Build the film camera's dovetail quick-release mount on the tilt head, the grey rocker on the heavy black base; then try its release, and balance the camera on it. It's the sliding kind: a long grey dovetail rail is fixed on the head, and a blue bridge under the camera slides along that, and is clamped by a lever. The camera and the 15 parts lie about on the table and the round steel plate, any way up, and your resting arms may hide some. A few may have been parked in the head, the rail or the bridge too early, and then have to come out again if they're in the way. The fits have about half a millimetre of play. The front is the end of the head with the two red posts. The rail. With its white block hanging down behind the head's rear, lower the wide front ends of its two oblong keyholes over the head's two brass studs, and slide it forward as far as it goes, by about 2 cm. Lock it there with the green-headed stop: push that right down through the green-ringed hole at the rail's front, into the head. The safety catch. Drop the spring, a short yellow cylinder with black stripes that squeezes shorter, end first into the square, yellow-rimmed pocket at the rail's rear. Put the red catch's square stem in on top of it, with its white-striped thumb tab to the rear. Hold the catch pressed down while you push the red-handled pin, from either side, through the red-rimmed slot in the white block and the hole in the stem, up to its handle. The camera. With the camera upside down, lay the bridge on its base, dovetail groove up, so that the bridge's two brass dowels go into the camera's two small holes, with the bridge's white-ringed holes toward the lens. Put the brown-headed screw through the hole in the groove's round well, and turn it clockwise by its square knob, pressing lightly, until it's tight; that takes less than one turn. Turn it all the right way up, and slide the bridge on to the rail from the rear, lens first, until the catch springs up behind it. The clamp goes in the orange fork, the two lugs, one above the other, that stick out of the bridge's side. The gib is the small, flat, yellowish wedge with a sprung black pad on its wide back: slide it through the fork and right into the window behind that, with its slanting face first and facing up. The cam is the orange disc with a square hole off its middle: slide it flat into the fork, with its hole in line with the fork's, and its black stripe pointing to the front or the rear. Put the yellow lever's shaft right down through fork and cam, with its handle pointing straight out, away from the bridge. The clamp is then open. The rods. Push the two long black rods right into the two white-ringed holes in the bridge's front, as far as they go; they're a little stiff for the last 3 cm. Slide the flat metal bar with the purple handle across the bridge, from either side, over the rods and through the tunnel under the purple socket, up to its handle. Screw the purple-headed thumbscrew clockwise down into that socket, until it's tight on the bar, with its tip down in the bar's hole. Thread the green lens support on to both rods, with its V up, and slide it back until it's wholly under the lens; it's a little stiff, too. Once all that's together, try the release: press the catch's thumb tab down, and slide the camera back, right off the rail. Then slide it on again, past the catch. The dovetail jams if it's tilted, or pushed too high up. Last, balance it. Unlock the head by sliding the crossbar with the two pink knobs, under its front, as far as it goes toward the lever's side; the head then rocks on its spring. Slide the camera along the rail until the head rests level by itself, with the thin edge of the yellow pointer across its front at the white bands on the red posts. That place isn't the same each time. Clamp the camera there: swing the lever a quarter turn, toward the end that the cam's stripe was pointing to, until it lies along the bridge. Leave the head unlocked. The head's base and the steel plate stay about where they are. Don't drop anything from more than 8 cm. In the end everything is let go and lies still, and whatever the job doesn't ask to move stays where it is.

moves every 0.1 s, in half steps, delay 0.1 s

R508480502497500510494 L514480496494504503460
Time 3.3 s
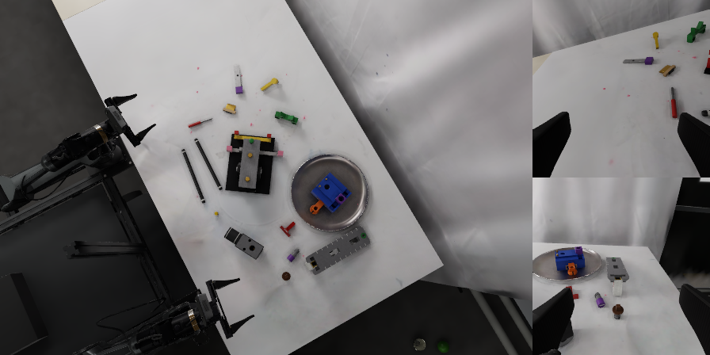C580 R490808216591512539540488409100 L408819357572537559551530419100

R515462506492500518494 L527460492488508505460
R543432517487502536500 L561428488479516509460
R568414526480502548500 L591410484472520514471
R602424543478500556500 L622418483470522517484
R622444552479500559500 L640432482468522521495
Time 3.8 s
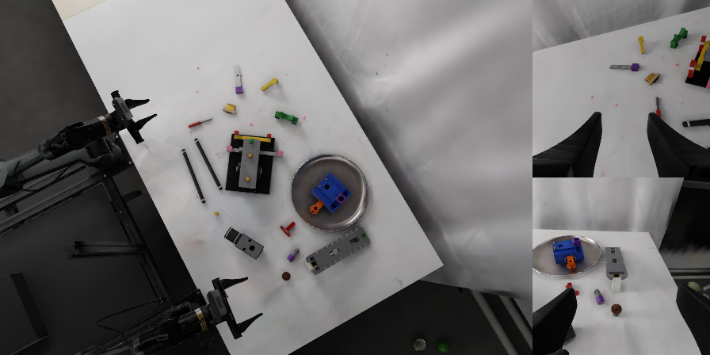C580 R498797219587534536541489410095 L419808355573548548542524412040

R636482560479498559500 L652462477468518521500
R640508562478498556500 L659480474471518523500
R636540560479498555500 L659508465473516524500
R633560558481498551500 L657524461476514523500
R621584554482498549500 L650548453476512523500
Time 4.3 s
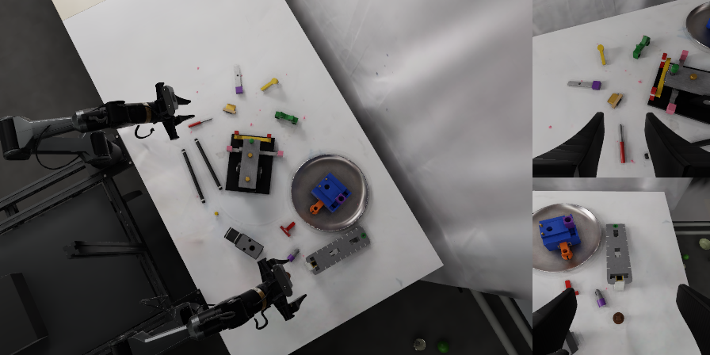C580 R526795231564572528546493411095 L451802351568568526525512404038

R612598551484498546500 L644560447478510522500
R595614544485498544500 L631576442480510523500
R583622537486498542500 L619588438482508524500
R558614528489498537500 L592590446486506522500
R538604519489498533500 L569586454488504521500
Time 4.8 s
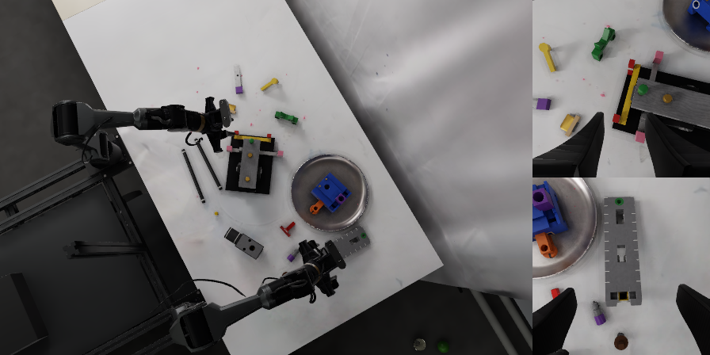C580 R548818241537591519548498412095 L479817341556582512516503401038

R523586513494500519500 L550574473492502514500
R519572511497500510500 L542564487494500506500
R514542508 L526540494
R512518507 L519514495
R507502504 L514498496
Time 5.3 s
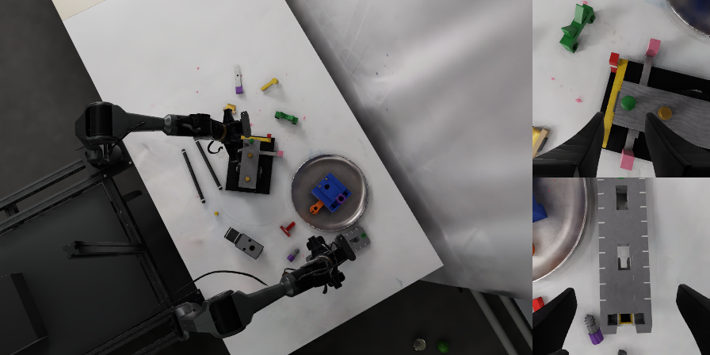C580 R552834243525596514549500413095 L487832337548587508514501401038

R506498506 L510494494
R504498505 L509496496
R504498505 L509496496
R505498503 L509496496
R505498503 L507496495
R505498503 L507496495
R504498505 L507498495
R504498505 L507498495
R504498505 L507498495
R503500502 L507498495
R503498502 L507498495
R503498502 L506498497
R503500504 L505496496
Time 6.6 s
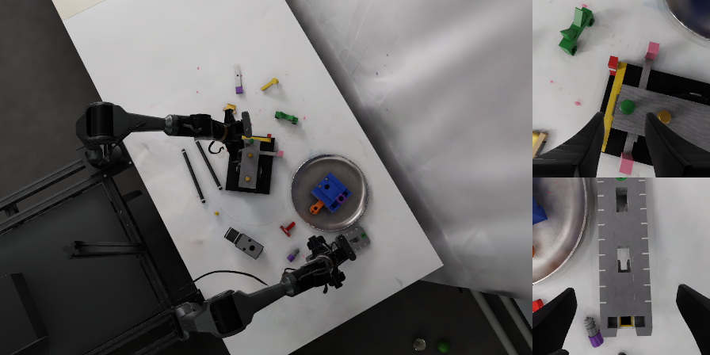C580 R553834244526596515549500413095 L488832337550587507514500401038

R503500504 L504498497
R503500502
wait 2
R503500504
R503500504
hold
L507508499
L512514500
L512516500
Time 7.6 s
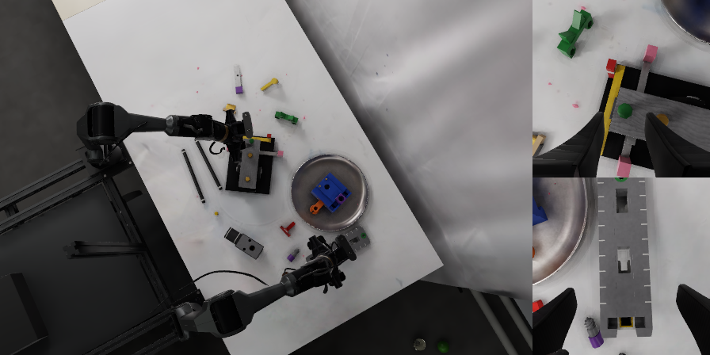C580 R553834244526595515548500413095 L489832336550586507514500401038

L511516501
L511514501
L511514501
L510514503
L508512502
